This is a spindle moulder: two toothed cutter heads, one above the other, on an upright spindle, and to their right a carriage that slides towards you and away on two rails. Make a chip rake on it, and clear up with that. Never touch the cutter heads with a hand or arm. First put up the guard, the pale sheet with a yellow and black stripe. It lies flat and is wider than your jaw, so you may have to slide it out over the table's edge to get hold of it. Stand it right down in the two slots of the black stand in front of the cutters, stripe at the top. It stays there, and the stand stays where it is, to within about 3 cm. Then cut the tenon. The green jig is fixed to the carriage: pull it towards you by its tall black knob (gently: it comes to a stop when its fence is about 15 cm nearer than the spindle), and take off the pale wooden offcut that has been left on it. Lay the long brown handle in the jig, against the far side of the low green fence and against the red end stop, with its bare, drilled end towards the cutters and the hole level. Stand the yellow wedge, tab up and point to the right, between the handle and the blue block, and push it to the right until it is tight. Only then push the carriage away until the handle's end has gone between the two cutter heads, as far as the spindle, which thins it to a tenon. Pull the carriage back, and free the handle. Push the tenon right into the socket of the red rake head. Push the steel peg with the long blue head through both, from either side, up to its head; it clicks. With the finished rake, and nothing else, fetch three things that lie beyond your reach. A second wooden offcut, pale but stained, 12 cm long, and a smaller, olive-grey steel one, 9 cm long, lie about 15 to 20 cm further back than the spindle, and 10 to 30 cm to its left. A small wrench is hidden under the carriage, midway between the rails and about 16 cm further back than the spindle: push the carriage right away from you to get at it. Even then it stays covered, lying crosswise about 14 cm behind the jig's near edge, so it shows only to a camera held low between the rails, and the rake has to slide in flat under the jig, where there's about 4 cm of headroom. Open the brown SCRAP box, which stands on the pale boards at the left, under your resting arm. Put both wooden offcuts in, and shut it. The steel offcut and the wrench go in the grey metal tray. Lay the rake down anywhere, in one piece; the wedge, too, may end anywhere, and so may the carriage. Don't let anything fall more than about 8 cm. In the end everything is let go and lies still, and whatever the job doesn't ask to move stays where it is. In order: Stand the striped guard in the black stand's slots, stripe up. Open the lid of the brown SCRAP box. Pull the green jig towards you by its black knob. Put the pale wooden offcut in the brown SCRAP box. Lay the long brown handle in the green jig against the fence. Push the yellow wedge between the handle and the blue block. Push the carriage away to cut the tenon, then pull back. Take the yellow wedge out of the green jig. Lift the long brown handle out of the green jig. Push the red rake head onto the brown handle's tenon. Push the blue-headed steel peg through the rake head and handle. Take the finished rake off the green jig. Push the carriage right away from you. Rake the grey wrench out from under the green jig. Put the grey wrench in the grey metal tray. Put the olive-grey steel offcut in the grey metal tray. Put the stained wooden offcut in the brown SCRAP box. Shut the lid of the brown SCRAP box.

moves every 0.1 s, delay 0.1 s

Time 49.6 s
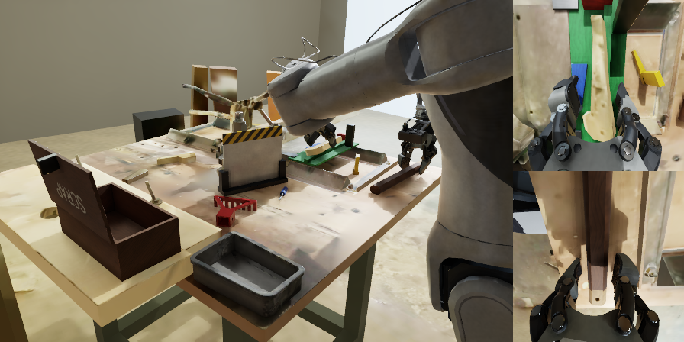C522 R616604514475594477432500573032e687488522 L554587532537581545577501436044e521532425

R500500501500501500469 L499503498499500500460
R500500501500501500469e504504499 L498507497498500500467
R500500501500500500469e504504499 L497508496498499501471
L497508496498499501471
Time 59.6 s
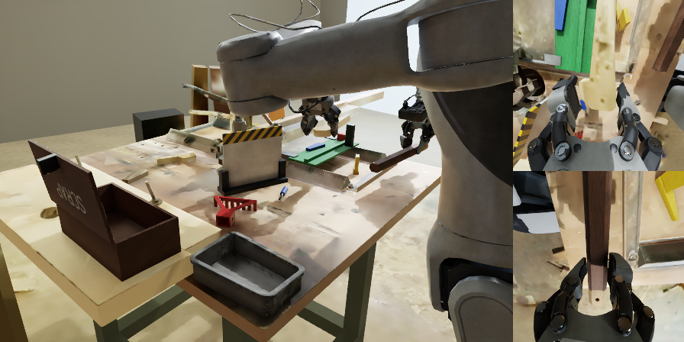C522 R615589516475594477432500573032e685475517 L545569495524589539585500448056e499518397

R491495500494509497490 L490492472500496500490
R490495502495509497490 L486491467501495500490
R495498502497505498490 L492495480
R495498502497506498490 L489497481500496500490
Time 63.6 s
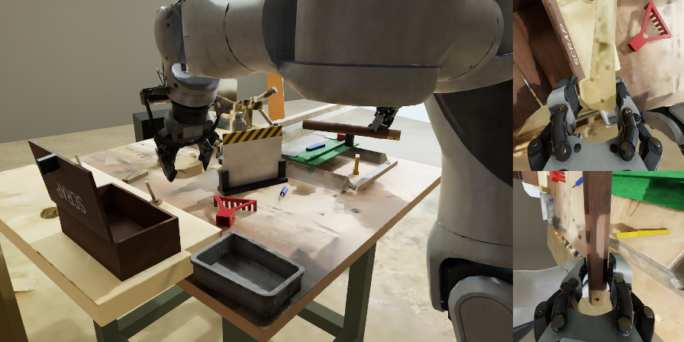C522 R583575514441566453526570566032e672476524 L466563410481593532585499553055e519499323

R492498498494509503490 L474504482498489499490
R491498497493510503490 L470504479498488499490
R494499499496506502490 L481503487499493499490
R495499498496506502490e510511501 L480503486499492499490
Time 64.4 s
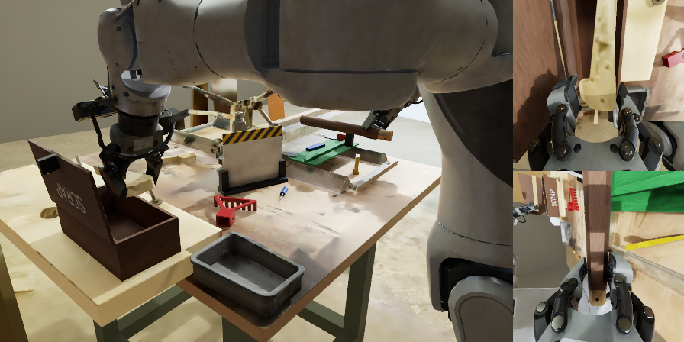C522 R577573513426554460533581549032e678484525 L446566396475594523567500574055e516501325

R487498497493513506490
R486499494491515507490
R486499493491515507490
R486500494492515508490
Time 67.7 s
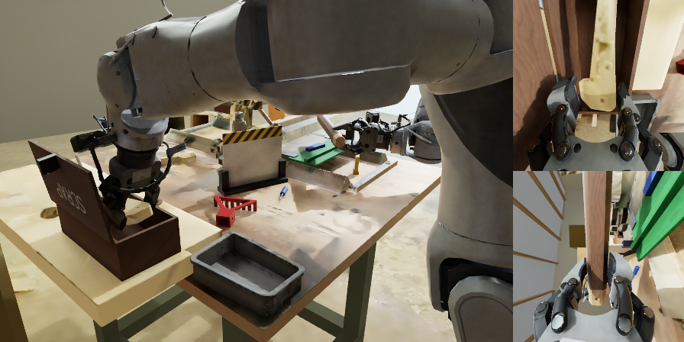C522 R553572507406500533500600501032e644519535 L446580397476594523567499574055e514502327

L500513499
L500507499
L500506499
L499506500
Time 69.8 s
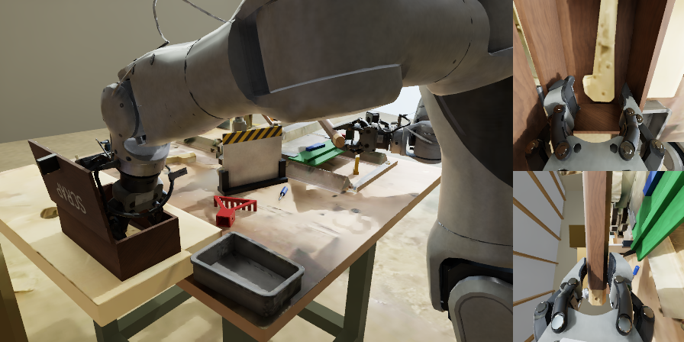C522 R553572507406500533500600501032e644519535 L447586396478595521567499574063e514503328

L500443505
L504448507502501502500
L515466514502504502491
L523481519501506501491
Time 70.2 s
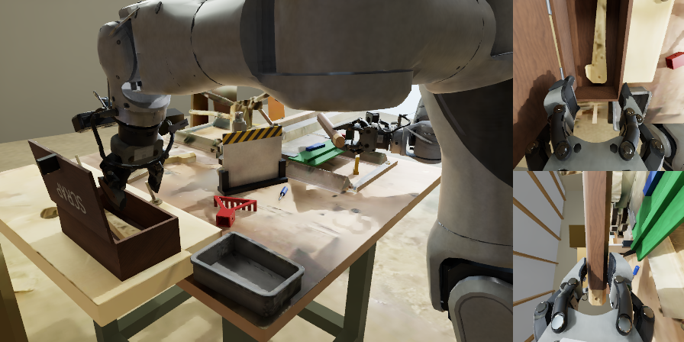C522 R553572507406500533500600501032e644519535 L449567399476594523569500573060e516501325

L529489521501507500495
L528489521501506501500
L528490520501506501500
L529491521501507501500
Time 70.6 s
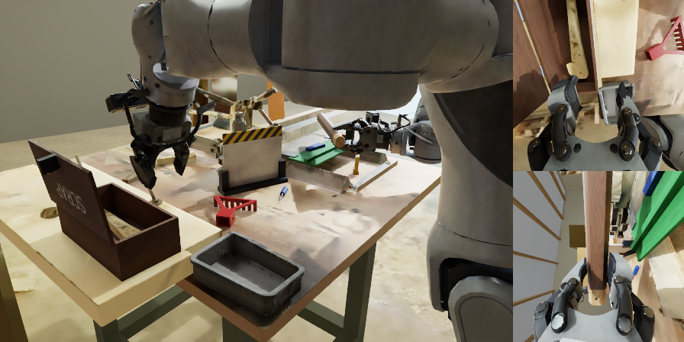C522 R553572507406500533500600501032e644519535 L461563408478594526575499566055e517500324

L518494512501504501500
L518494513501504501500
L524492517501505501500
L530491522501507501500
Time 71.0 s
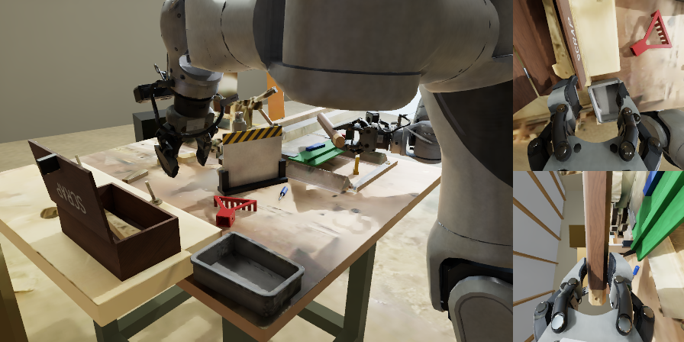C522 R553572507406500533500600501032e644519535 L470561414479594528580500561055e517500324

L518494514501505500500
L518494514501505500500
L523493519501505501500
L529492524501507501500
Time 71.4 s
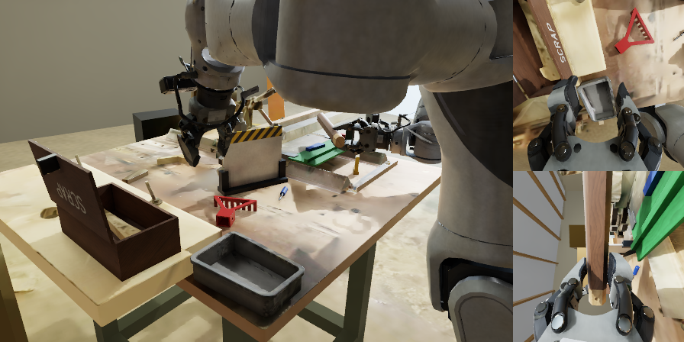C522 R553572507406500533500600501032e644519535 L479558420481593531584499555055e515501326

L517495515501504500500
L516495516501504500500
L522495521501505501500
L528494526501507501500
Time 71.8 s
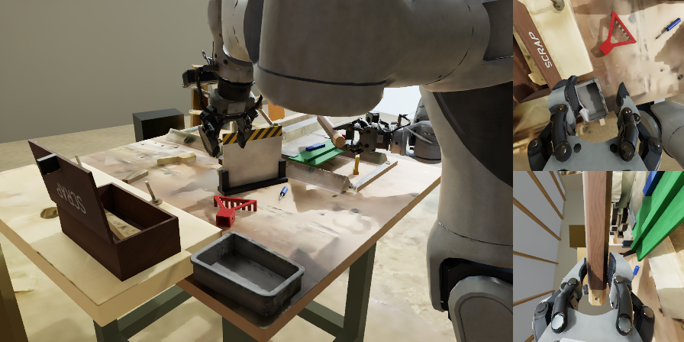C522 R553572507406500533500600501032e644519535 L488556428482593533587499549055e512502330

L527494526501506501500
L525494528502506501500
L525495528502506500500
L525496528501506500500e483514528
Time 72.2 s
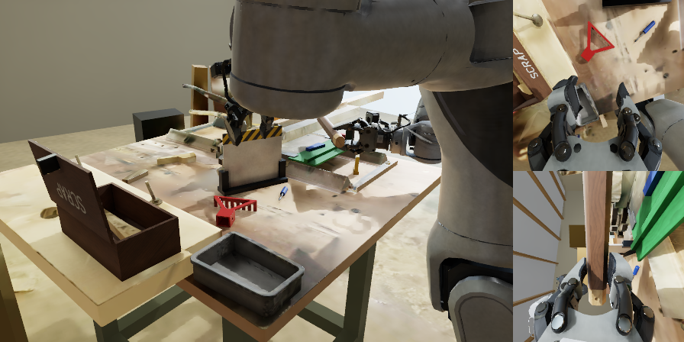C522 R553572507406500533500600501032e644519535 L498555438485592535591499542055e505504339

L524496529501506501500e483515531
L526498530501505500500
L516499517501503500500
L514499518501504500500
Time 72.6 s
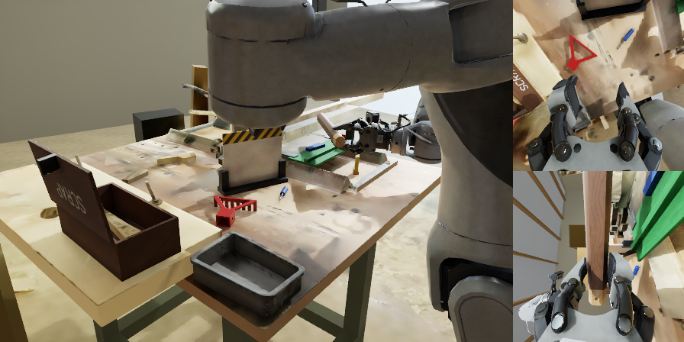C522 R553572507406500533500600501032e644519535 L507554449486592537593499536055e499508350

L517499525501504500500
L523498531501505500500e489495535
L514499518500503500500e494489520
L512498517500503501500
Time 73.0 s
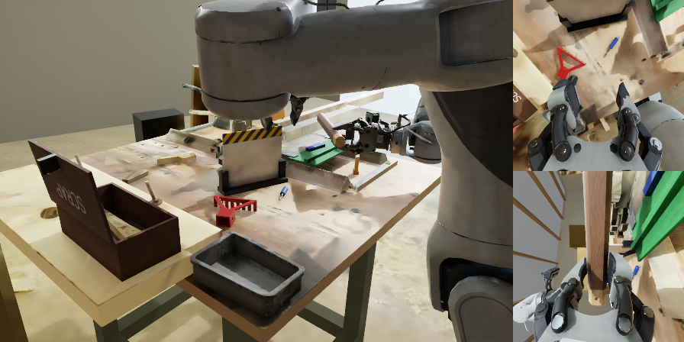C522 R553572507406500533500600501032e644519535 L514553458489592539595499531055e496508361

L516498525501503501500
L522498530501505500500
L514499518500503500500
L513499518501503500500e498487520
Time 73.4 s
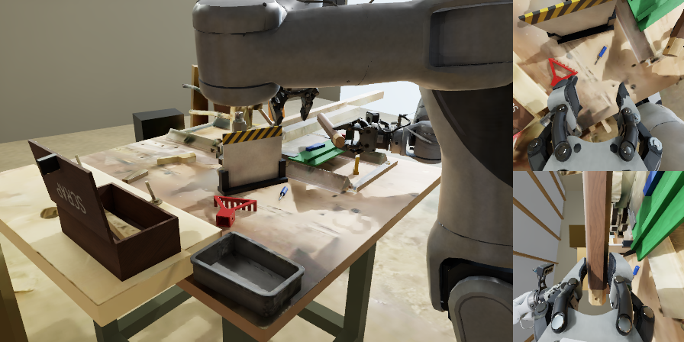C522 R553572507406500533500600501032e644519535 L520553467490591540596499526055e494506372

L517499525501504500500e499485527
L520498528500504501500
L513499518
L513499518501503500500
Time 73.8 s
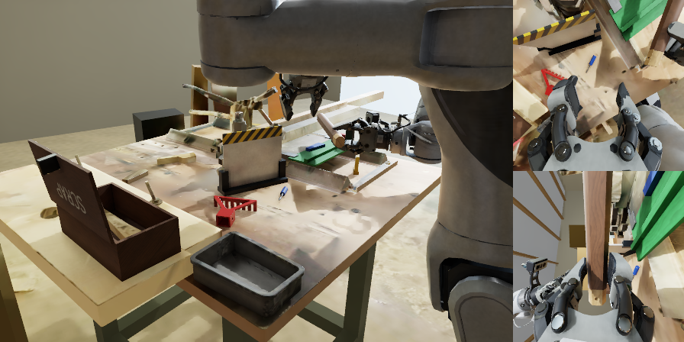C522 R553572507406500533500600501032e644519535 L527552476492591541598499521055e494503383

L517499525501504500500e503490527
L522499530501505501500e506488534
L512499518
L512499518500502500500
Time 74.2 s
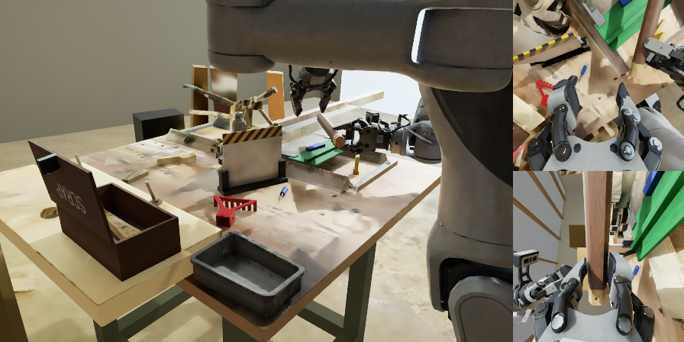C522 R553572507406500533500600501032e644519535 L534552486494590543599499516055e496501393

L516499525501503500500
L522499530501505500500
L513499518e507492519
L511500519501502501500e508491518
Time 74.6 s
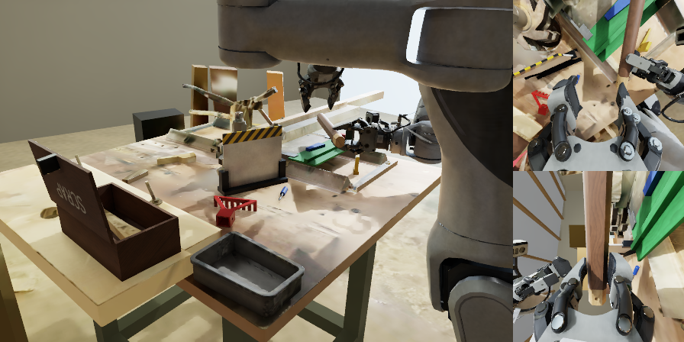C522 R553572507406500533500600501032e644519535 L541552495496590543599499511055e499500403

L512501527501503501500
L518502531500504500500
L515504532500503500500
L515505533501503500500
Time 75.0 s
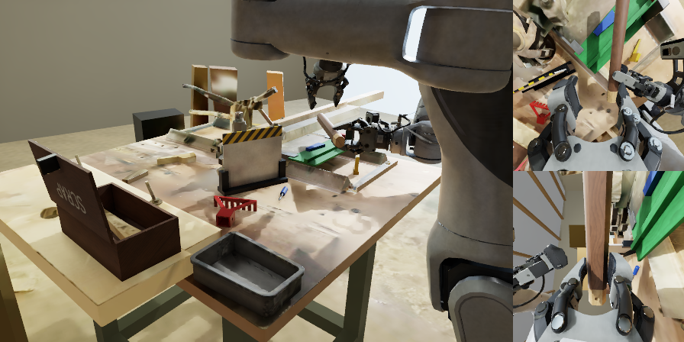C522 R553572507406500533500600501032e644519535 L546552507498590544600499506055e504499413

L513506531501502500500
L508505520
L506504516500501500500
L505504516500502500500
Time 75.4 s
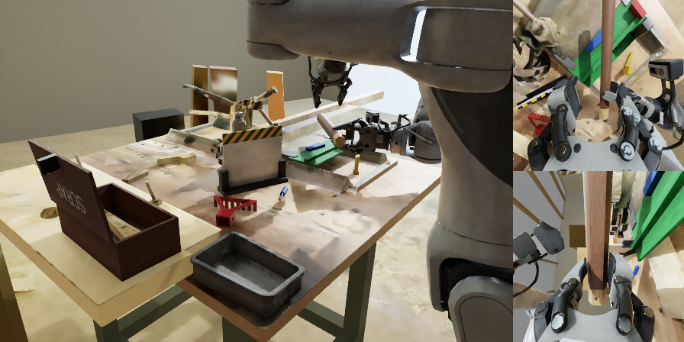C522 R553572507406500533500600501032e644519535 L550554517499589545600499504055e510500421

L506504515
L504504513
L504503510500501500500
L503502508
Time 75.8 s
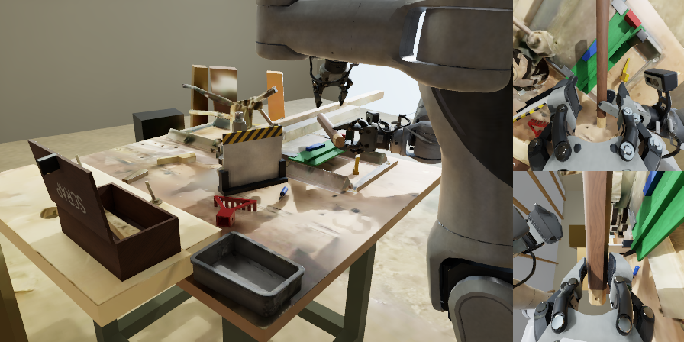C522 R553572507406500533500600501032e644519535 L553555522500589545600500502055e513500425

L502502507
L502502506
L502502505
L502502505500501500500
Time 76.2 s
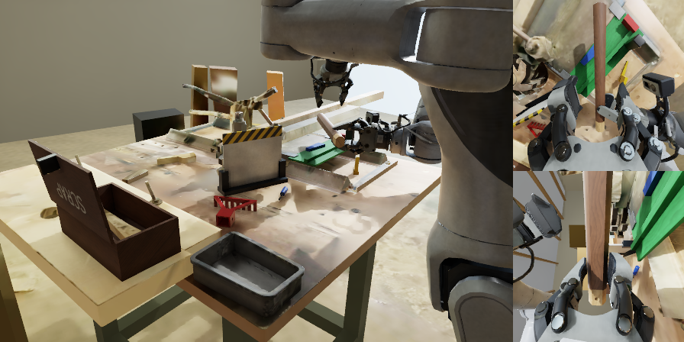C522 R553572507406500533500600501032e644519535 L553556524500589545600500502055e515501427

L502502505
L501502503
hold
hold
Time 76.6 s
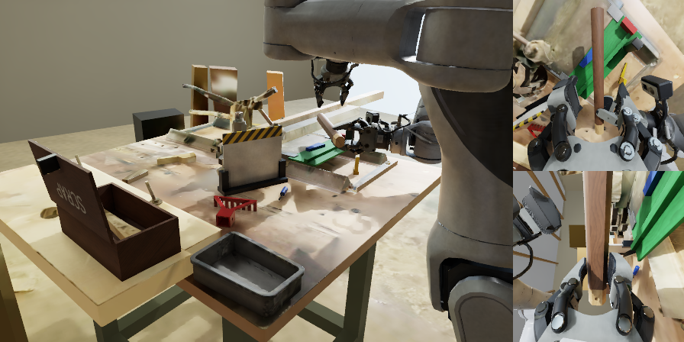C522 R553572507406500533500600501032e644519535 L554556526500589545600500501055e516501428

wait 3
L500512500501500500495
L500522500501500500495
L500526498
L499517499
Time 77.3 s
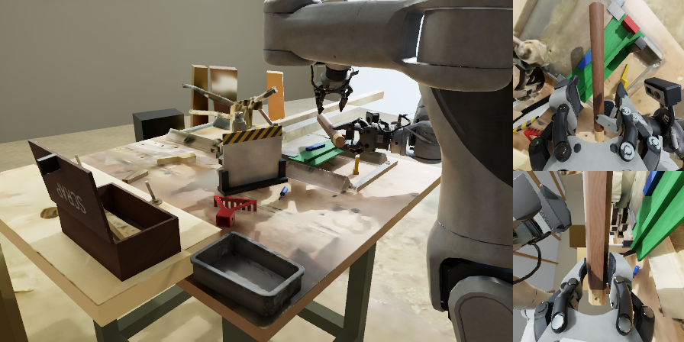C522 R553572507406500533500600501032e644519535 L554563526500589546600500500051e516504428

L499513499
L499511500
L500511499
L500507499
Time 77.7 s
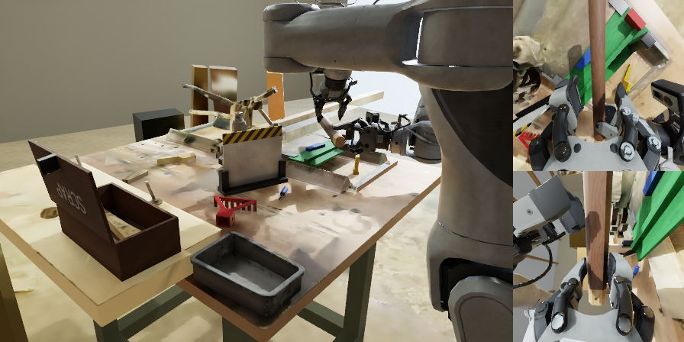C522 R553572507406500533500600501032e644519535 L554567526500589546600500501051e515507428

L500506500
L500506500
L500507499
L500506500
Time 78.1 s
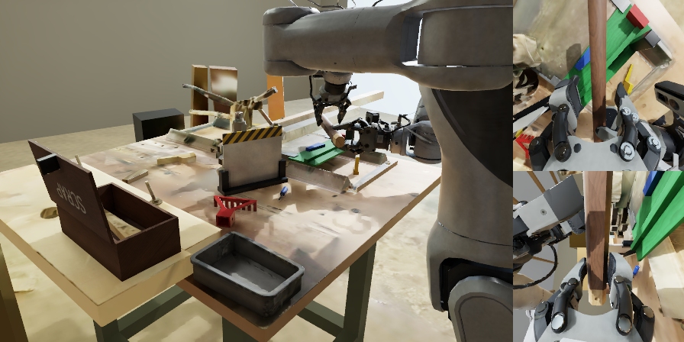C522 R553572507406500533500600501032e644519535 L554570526500589546600500501051e516508428

L500506500
L500505500
L500503499
hold
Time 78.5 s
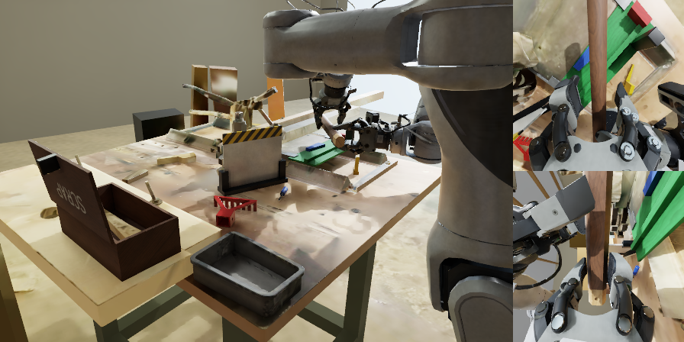C522 R553572507406500533500600501032e644519535 L554572526500589546600500501051e516509428

L500500500500500500460
L500500500500500500460
L500500500500500500462
L500500500500500500476
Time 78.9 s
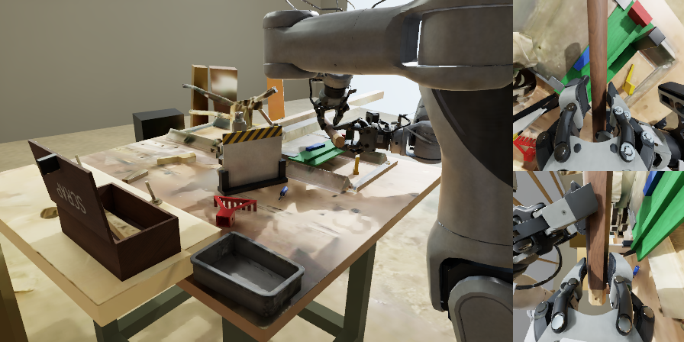C522 R553572507406500533500600501032e644519535 L554572526500589546600500501024e516509428

L500500500500500500476
L500500500500500500476
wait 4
R500500500500500500525
R500500500500500500525
R500500500500500500520
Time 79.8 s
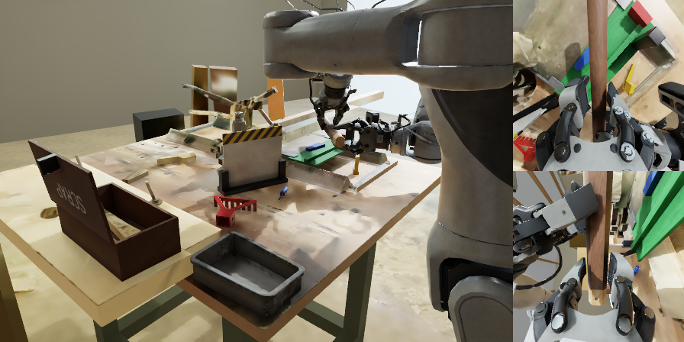C522 R553572507406500533500600501051e644519535 L554572526500589546600500501024e516509428

R500500500500500500505
hold
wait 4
R514500497
R529500493501499500500
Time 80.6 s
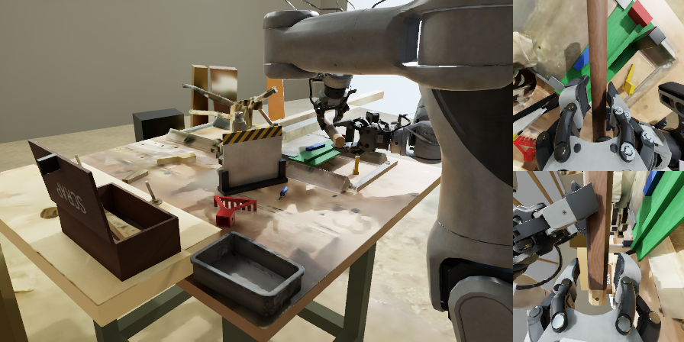C522 R554571506405499532499600501055e646518535 L554572526500589546600500501024e516509428

R534502493501500498500
R529502507507500494500
R525500518513499492500
R522496527516499492500 L499500502500507500490
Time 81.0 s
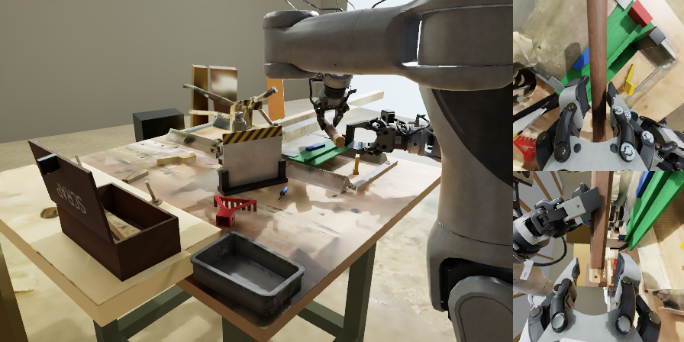C522 R566572507405502530506599512055e656515535 L554572526500589546600500501024e516509428

R520495529516499492500e548474494 L498501504500515500490
R519494530517499492500e551476490 L493502505500516500490
R521494532517500492500 L492502505500516500490
R519493530517499492500 L493501505500516501490
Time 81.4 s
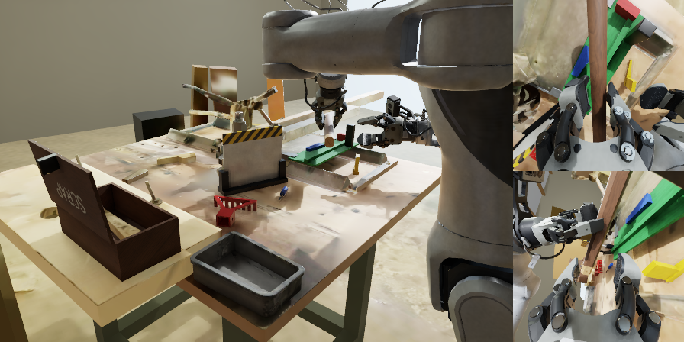C522 R574571517404508527518591536055e670504533 L554573527513589544597498475024e515509428

R517493529517498492500 L492501506500516501490
R514494528518498493500 L494501506500516500490
R513496527518498492500 L494501506500516500490
R512498525518498491495 L495501506500516501490
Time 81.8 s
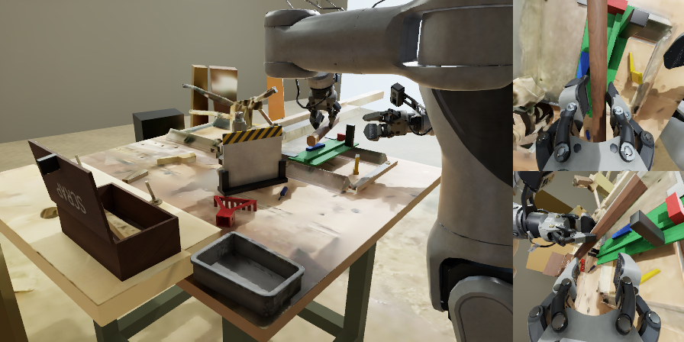C522 R581570527405513527527578557055e675493530 L553573529524589539587498451024e517509429

R510499524518497491495e497479495 L494502506501516501490e509505508
R509500523518497492500e499485496 L495507505501513501490e508508507
R508500524518498493500 L497512503500508500490
R507502522518498492500 L500519501499504499490
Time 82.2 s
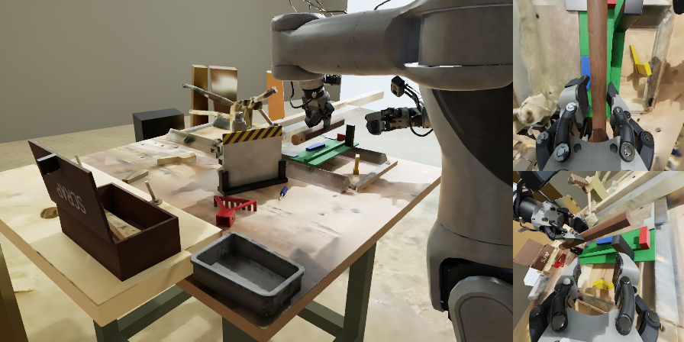C522 R584570537405518527532556576051e672486528 L551576531530589535576500435024e520511431

R506503522518497492500 L499525500
R506503521517497492500 L499517499
R506503522518497492500 L500506499
R505502519516497492500e500495498
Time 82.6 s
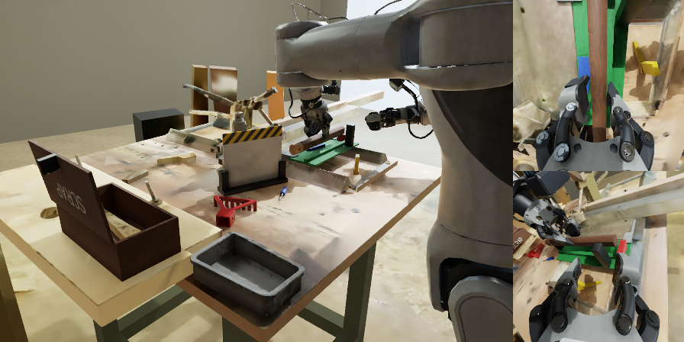C522 R586571545406522528534531589051e670483528 L551582531531589534576499435024e521514432

R505502517513498493500e502497498
R504500514511499496500
R503501508506500498500
R502502506504500498500
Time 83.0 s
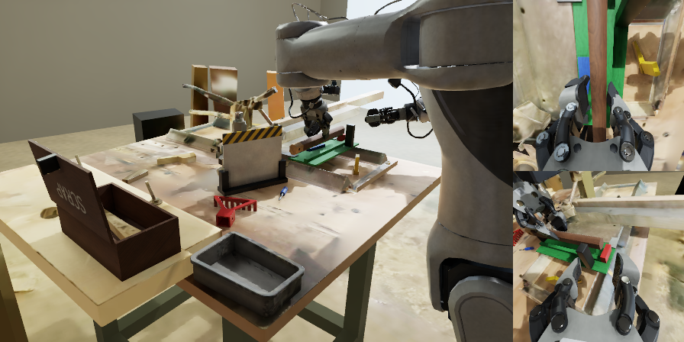C522 R588572550407524529533514593051e669481528 L551582531531589534576499435024e521514432

R502502506505499497500
R502501506506499497500
R503502506505499497500
R503502506505499498500
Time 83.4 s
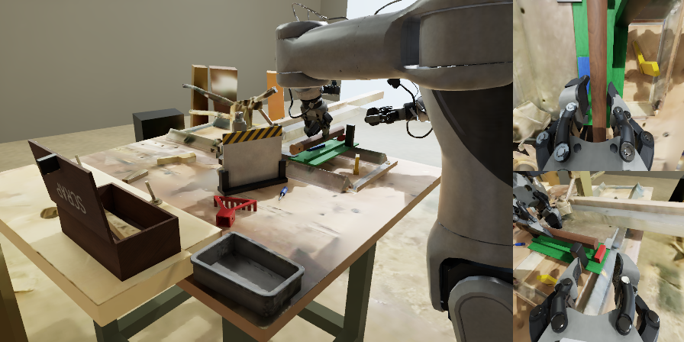C522 R588572552408525530532506594051e668481528 L551582531531589534576499435024e521514432

R503502506505499498500
R502502505504500498500
R501501503
hold
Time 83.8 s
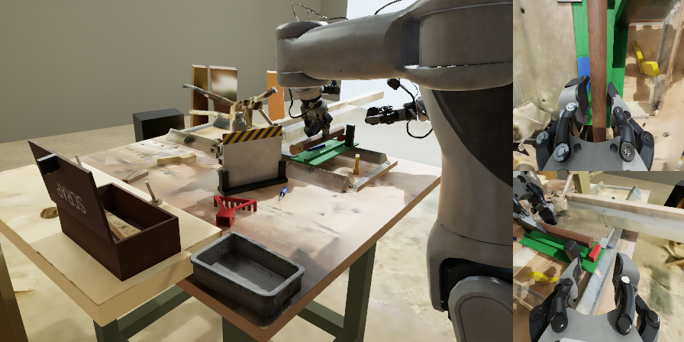C522 R589572554408525531532500595051e668481528 L551582531531589534576499435024e521514432

hold
hold
L500506499501501501490
L500512499
L500514498
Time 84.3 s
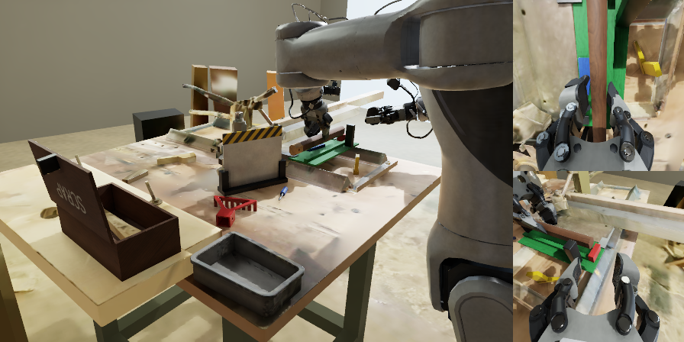C522 R589573554408525531532500595051e667481528 L551584531530589535575501434024e522515432

L499512499
L500507499
L500507499
L500507500
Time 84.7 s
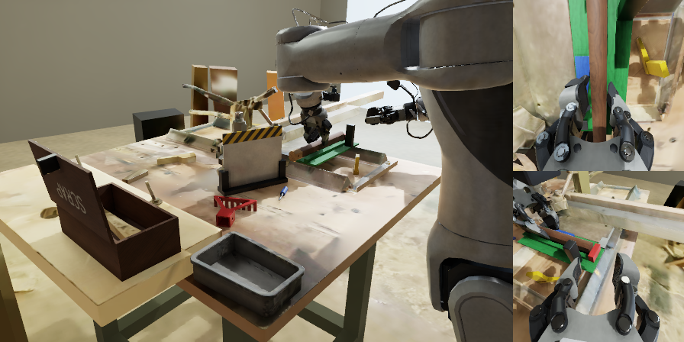C522 R589573554408525531532500595051e667481528 L550587531530589535575501434024e522516432

L500507499
L500506499
L500504500
L502502502
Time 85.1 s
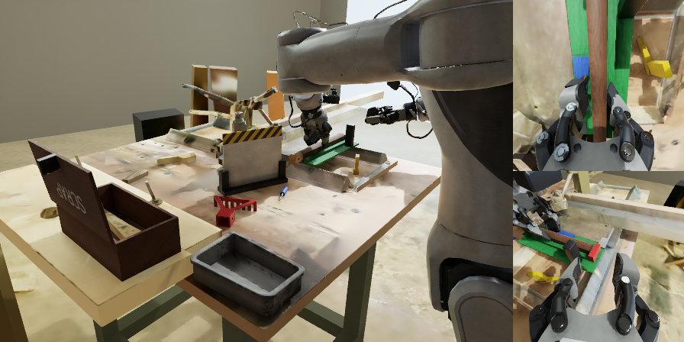C522 R589573554408525531532500595051e667481528 L551588531530589535575500434024e522517433

L503502502
L504502502
L502502500
L502502500
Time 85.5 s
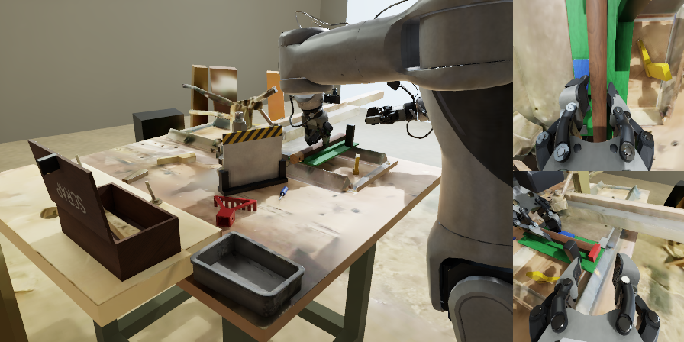C522 R589573554408525531532500595051e667481528 L551588532530589535575500434024e523517433

L502502500500500500518
L502502500500501500518
L502502500500501499515
hold
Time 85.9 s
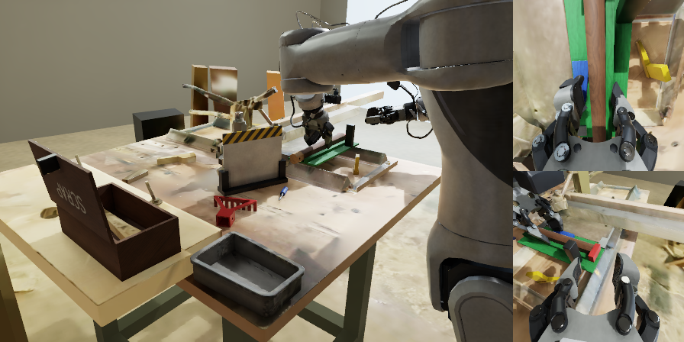C522 R589573554408525531532500595051e667481528 L552589532531589535574500433041e523517433

hold
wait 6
L501482499500499500500
L503465498500498500500
L511469494502492500500
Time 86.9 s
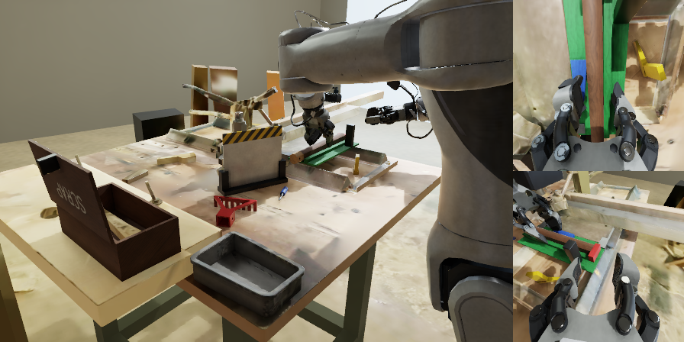C522 R589573554408525531532500595051e667481528 L553583531531589534575499434041e521516432

L519484487502487500500
L527495480501487500500
L529498480501486500500
L529500480501487499500e494514491
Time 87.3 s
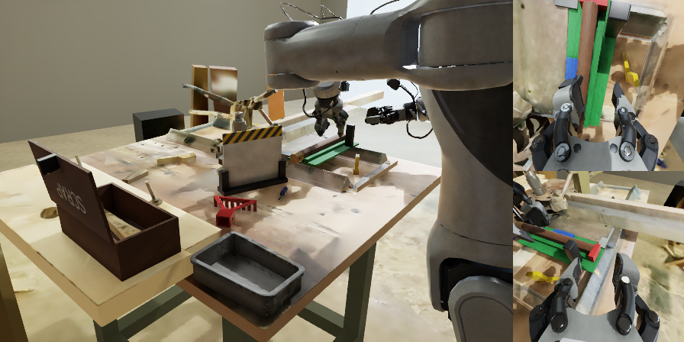C522 R589573554408525531532500595051e667481528 L561579526522588543589501454041e516515427

L525501483501489499500e498515494
L520501487501492499500
L516502491501494500500
L512504493500494500500
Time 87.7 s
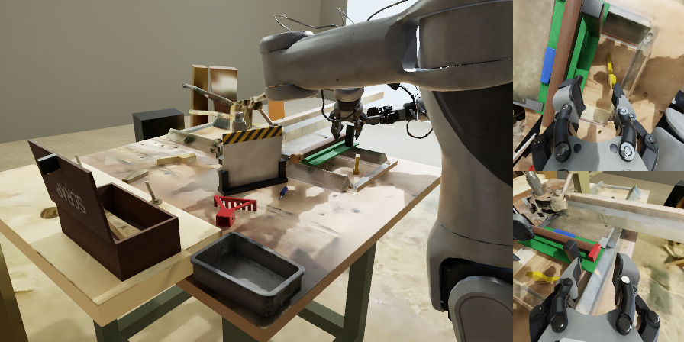C522 R589573554408525531532500595051e667481528 L569579521516587547594501467041e515519426

L512505494500496500500
L511504495500497500500
L508504496500497500500
L507503497
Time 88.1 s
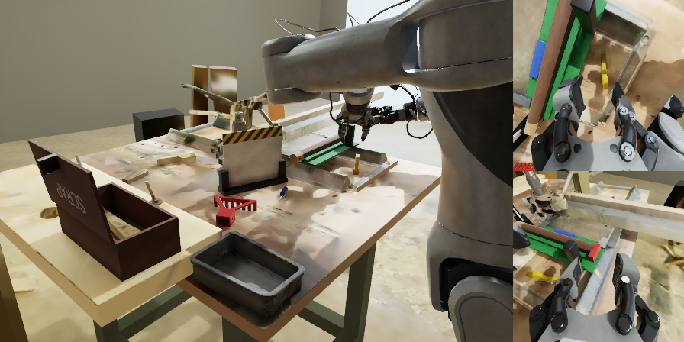C522 R589573554408525531532500595051e667481528 L573580519513587548596500473041e516520426

L507503497501498500500
L506502498
L507503497500498500500
L505502498
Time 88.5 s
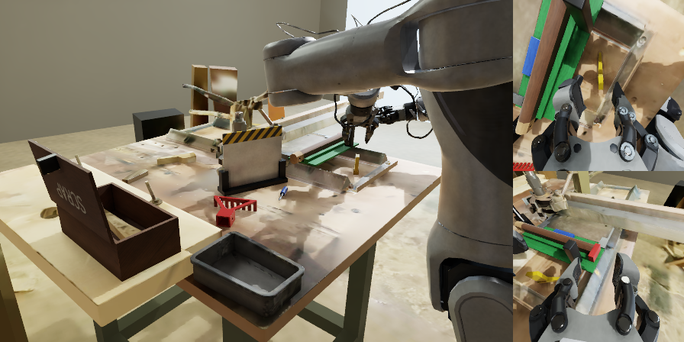C522 R589573554408525531532500595051e667481528 L575581518512586549597500477041e517521426

L504501498
hold
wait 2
L499516500500500500494
L499531500500500500494
